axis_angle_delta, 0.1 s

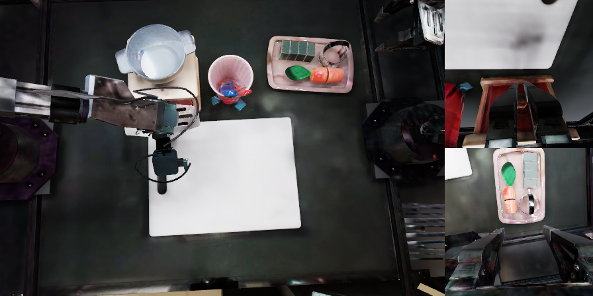R 194 -353 171, 4 34 -94, 99 -11 1, 60. L 71 101 48, 24 3 -97, -9 100 1, 4. Camera -118 -9 699, 17 -2 -99, -5 -100 1

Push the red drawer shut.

right position: 0.0 0.0 0.0; gripper: 6.1
left position: -1.0 0.1 1.9; rotation: -0.95 -0.27 0.15 0.7; gripper: 0.3
